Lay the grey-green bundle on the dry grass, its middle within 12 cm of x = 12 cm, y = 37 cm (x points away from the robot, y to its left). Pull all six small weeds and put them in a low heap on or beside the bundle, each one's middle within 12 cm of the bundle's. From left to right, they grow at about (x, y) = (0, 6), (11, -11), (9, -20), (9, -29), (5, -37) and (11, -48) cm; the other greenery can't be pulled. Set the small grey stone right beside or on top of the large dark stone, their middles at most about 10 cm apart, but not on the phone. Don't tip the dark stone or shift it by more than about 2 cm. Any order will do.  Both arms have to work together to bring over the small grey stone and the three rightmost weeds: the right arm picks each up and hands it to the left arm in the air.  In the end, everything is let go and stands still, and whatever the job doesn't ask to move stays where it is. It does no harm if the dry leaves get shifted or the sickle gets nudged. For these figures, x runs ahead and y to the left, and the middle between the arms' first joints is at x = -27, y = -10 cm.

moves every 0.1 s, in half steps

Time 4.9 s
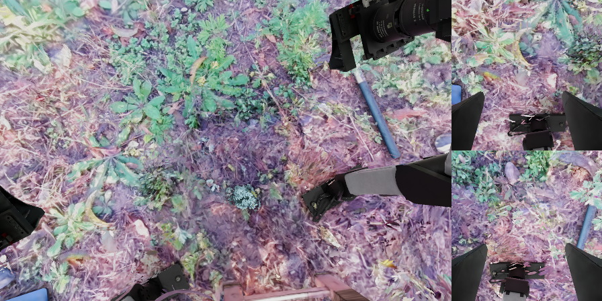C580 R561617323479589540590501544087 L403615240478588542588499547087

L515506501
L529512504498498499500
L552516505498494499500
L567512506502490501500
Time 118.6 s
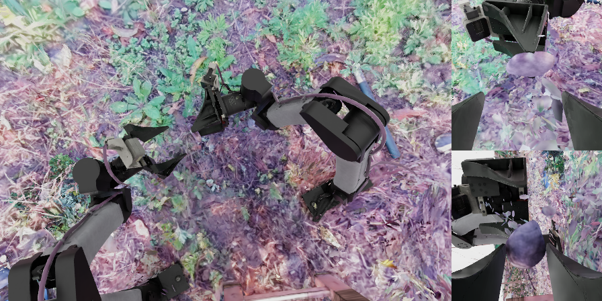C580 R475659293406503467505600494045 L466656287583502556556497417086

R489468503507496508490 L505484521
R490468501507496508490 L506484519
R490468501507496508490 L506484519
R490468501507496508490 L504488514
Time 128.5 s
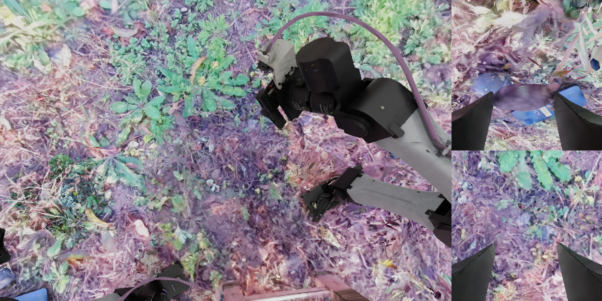C580 R524638307445572542561501579069 L348669213503600503597498477065

L442552448490496501490
L459564462
L476564473
L493560483
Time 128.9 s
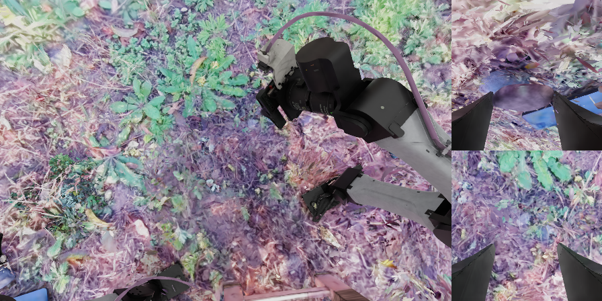C580 R524638307445572542561501579069 L340676209498600501598502479065

L509550484498502492490
L514550483497500489490
L514548483496500491490
L513550484498500492490
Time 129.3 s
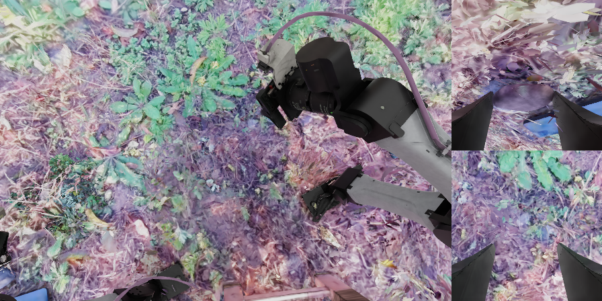C580 R524638307445572542561501579069 L340680209498600500598502478065

L514548483497500489490
L516544483497500489490
L513544484498500492490
L513542484498500492490
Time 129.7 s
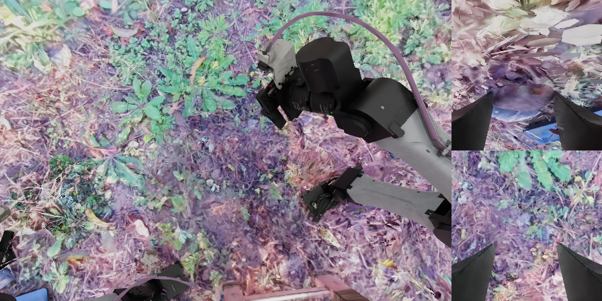C580 R524638307445572542561501579069 L340684209498600500598502478065

L516542483499500490490
L515536485499500490490
L515530485499500490490
L513526484499500490490
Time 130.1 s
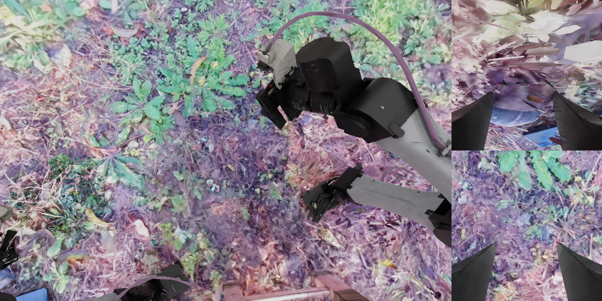C580 R524638307445572542561501579069 L340686209498600500598502478065

L513526484498500492490
L513524484498500492490
L513524484498500492490
L511520488499500493490
L507514490
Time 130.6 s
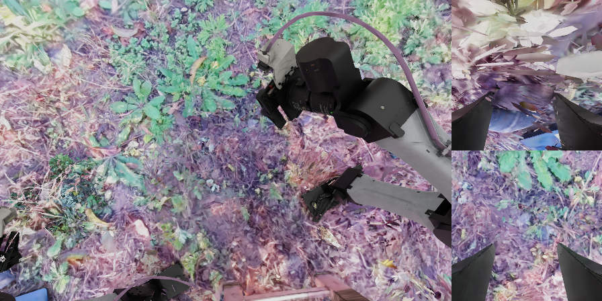C580 R524638307445572542561501579069 L341688208501600499598499478065

L505506496
L502504496
hold
hold
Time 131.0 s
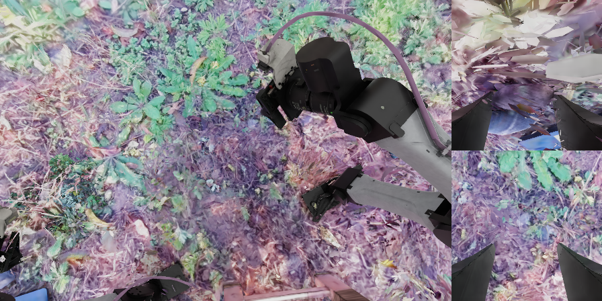C580 R524638307445572542561501579069 L342688208502600499597498478065

hold
L501502498500500500515
L501502498500500500515
L498500499498500499513
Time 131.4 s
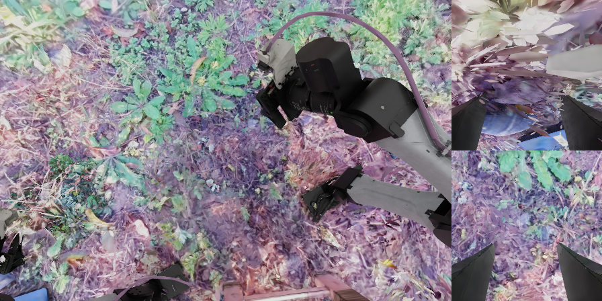C580 R524638307445572542561501579069 L342689207502600500598498478078

L498498504
L499496506
L495492509
L495468509
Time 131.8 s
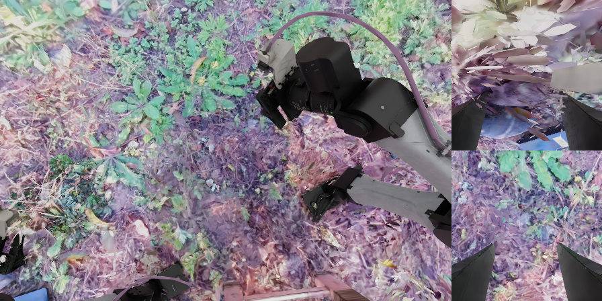C580 R524638307445572542561501579069 L342690206503600499598497479078

L494446506
L497408505
L501378507502500508500
L509366512517492511500
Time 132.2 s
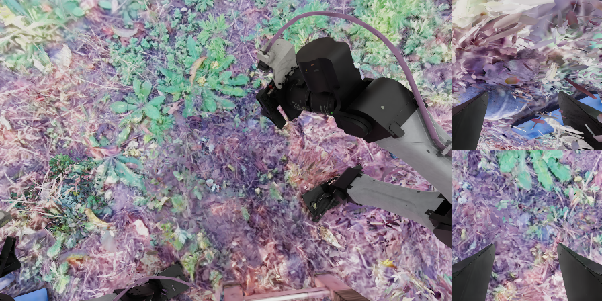C580 R524638307445572542561501579069 L345680205509600497597491479078

L517360518532484513500
L528368524544478510500
L534382525551474507500
L546386525552474505500
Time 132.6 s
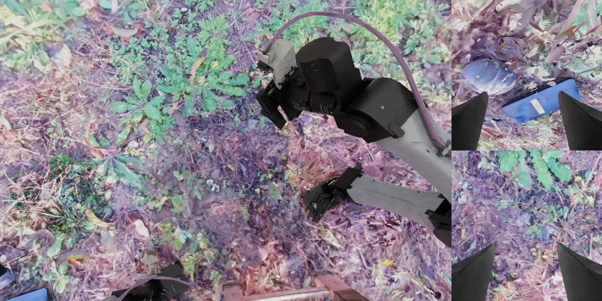C580 R524638307445572542561501579069 L349664207506599514599496486078

L557386529551474502500
L547414527540482501500
L532448522528488499500
L521478516515492497500
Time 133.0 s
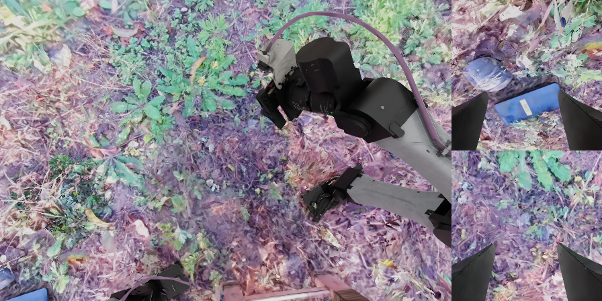C580 R524638307445572542561501579069 L353653209502596529600500492078

L517488511511494497500
L517488507508494498500
L515488506508496498500
L512484504507496499500
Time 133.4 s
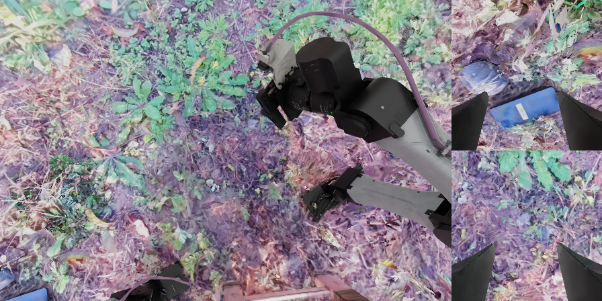C580 R524638307445572542561501579069 L355653210504595532600498494078

L506484501
L504488500
L502496501
hold
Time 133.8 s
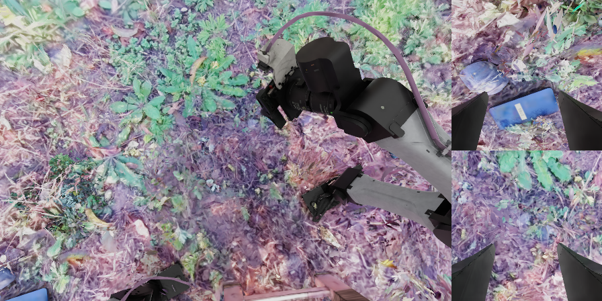C580 R524638307445572542561501579069 L355651210503594534600499495078

hold
hold
hold
hold
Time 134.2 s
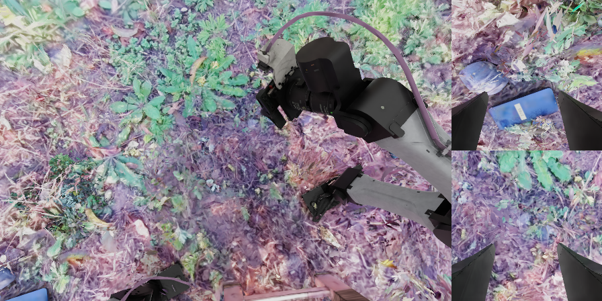C580 R524638307445572542561501579069 L355651210503594534600499495078

hold
hold
hold
hold
